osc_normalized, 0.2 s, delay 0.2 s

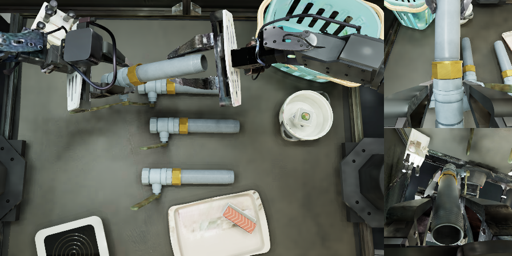R 197 18 231, -1 89 -45, -96 -14 -26, 33. L 197 107 177, 0 -79 -61, -100 -1 0, 38. Camera 15 -5 734, 15 -2 -99, 1 -100 2

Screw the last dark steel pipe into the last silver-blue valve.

[-0.001, -0.001, -0.002, -0.010, 0.548, -0.279, 1.00, -0.003, -0.001, -0.001, 0.000, 0.000, 0.000, 1.00]
